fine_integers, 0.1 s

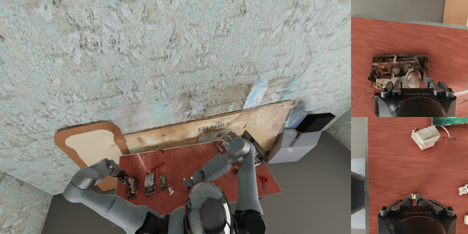R 274 16 12, -1 26 -97, 100 4 0, 9. L 375 490 87, 6 -25 -97, 97 23 0, 46. Camera -94 80 1293, 69 0 -72, -3 -100 -3
27355,1575,1247,-20341,-21220,-2710,883,37462,48998,8741,18221,22981,-2353,4599

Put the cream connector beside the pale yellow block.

27363,1592,2771,-20352,-21211,-2728,0,37472,49012,8734,18232,22992,-2353,4654
